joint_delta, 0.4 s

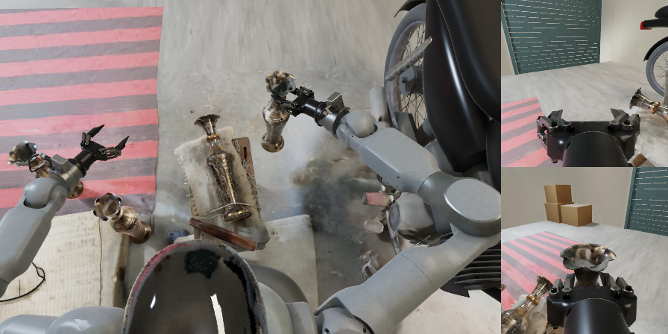R joints -130 -37 78 86 97 3 -15, 693 -168 569, 69 63 -37, 67 -74 -1, 48. L joints 43 -16 5 -87 -67 -2 20, 618 370 473, 84 -44 -30, -47 -88 -1, 96. Camera 43 -43 1472, 40 -3 -92, -3 -100 1

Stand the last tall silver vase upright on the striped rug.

R549473529509532448516457 L447488492457506571512501
